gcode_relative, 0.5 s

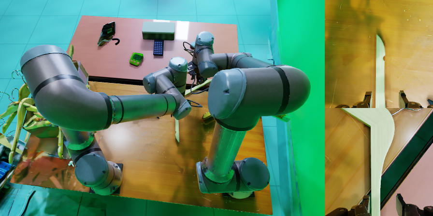R 528 -137 71, 1 0 -100, 84 54 0, 41. L 316 -24 71, -26 -1 -97, -2 100 0, 42. Camera -133 18 987, 47 3 -88, 2 -100 -2

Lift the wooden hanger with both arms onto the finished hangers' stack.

T1 G91 G1 X-7.9 Y-0.9 Z-28.4 A0.0 B0.0 C0.0 S41.1
T2 G91 G1 X-4.7 Y-4.1 Z-27.7 A0.1 B0.7 C0.0 S40.8
